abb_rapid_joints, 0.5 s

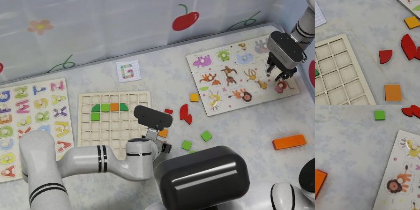R joints 52 68 -119 -34 -90 -92 59, 374 -380 132, -6 16 -98, 94 35 0, 30. L joints -63 -102 155 102 144 69 -251, 295 -5 41, 33 -23 -92, -58 -81 0, 35. Camera -47 97 1212, 36 -11 -93, -28 -96 0
T_ROB_R: MoveAbsJ [52.3,67.8,-118.9,-33.6,-90.0,-91.5,59.5], vmax, fine, tool0;
T_ROB_R: g_MoveTo 30.2;
T_ROB_L: MoveAbsJ [-63.2,-102.1,155.0,101.6,144.1,68.8,-250.8], vmax, fine, tool0;
T_ROB_L: g_MoveTo 35.1;

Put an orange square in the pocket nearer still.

T_ROB_L: MoveAbsJ [-65.5,-105.1,154.1,91.6,141.5,63.8,-246.4], vmax, fine, tool0;
T_ROB_L: g_MoveTo 36.2;
